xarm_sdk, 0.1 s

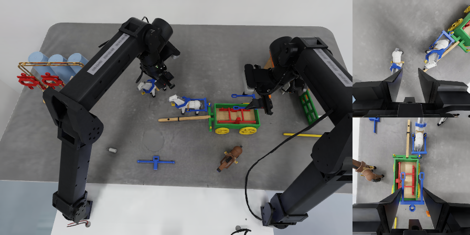R 352 -233 127, -1 35 -94, 100 3 0, 51. L 416 64 135, 12 -12 -98, -76 -65 -1, 39. Camera 3 -16 717, 43 3 -90, 3 -100 -2
right.set_servo_cartesian([351.6, -233.1, 126.7, -179.8, -20.6, 91.8])
right.set_gripper_position(477)
left.set_servo_cartesian([416.1, 63.7, 134.6, -179.2, -10.0, -49.4])
left.set_gripper_position(359)

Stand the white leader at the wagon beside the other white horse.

right.set_servo_cartesian([351.8, -233.0, 126.6, -179.8, -20.6, 91.8])
right.set_gripper_position(385)
left.set_servo_cartesian([437.4, 82.5, 126.4, -179.8, -10.3, -51.3])
left.set_gripper_position(365)
